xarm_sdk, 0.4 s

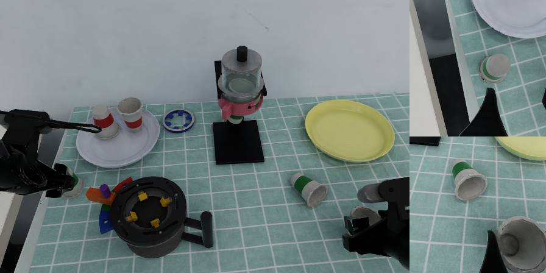R 308 -194 59, 71 12 -70, 17 -99 0, 51. L 381 347 86, 48 -12 -87, -19 -98 3, 55. Camera 17 49 586, 68 4 -73, 1 -100 -4
right.set_servo_cartesian([308.3, -193.8, 58.5, -179.7, -45.9, 9.6])
right.set_gripper_position(435)
left.set_servo_cartesian([380.6, 347.4, 86.0, 178.0, -29.4, -10.1])
left.set_gripper_position(468)

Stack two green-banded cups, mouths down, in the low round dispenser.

right.set_servo_cartesian([308.4, -193.5, 58.5, -179.7, -45.9, 9.5])
right.set_gripper_position(363)
left.set_servo_cartesian([370.6, 365.6, 66.5, 179.0, -27.0, -9.0])
left.set_gripper_position(474)
